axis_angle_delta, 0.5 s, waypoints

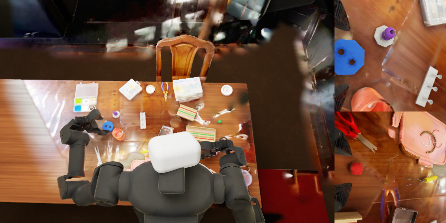R 205 -133 44, -5 64 -76, 100 9 0, 46. L 378 422 54, 27 -42 -87, -85 -53 0, 88. Camera -5 8 1345, 35 1 -94, 2 -100 -1

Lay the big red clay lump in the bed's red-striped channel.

right position: -0.3 2.2 -2.7; rotation: 0.07 0.86 -0.50 0.1; gripper: 4.5
left position: 0.0 0.0 0.0; gripper: 8.8
